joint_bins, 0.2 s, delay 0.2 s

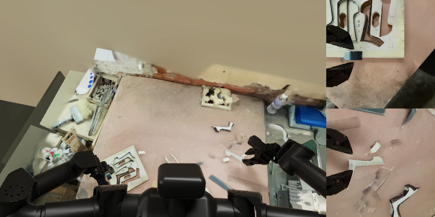R joints -21 -118 46 -127 -58 22 33, 301 -404 73, 17 29 -94, 86 -52 -1, 39. L joints -23 126 -56 -145 -25 -16 -40, 176 377 42, 2 0 -100, -51 86 0, 32. Camera -22 36 1176, 49 3 -87, 4 -100 -1

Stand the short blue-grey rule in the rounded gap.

128 128 128 128 128 128 128 107 123 136 133 127 135 121 128 89
